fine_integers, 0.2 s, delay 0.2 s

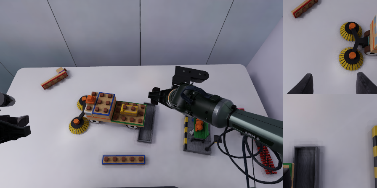R 334 -143 172, 53 -2 -85, -15 -99 -7, 90. L 209 294 278, 70 -5 -72, -5 -100 2, 46. Camera 2 -33 704, 55 -1 -83, -2 -100 0
33448,-14321,17189,-29838,2599,-8570,9013,20945,29424,27776,28792,-672,11678,4561

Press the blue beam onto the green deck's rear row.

30417,-9536,16160,-30003,2463,-7194,9127,20945,29424,27776,28800,-664,11679,4596
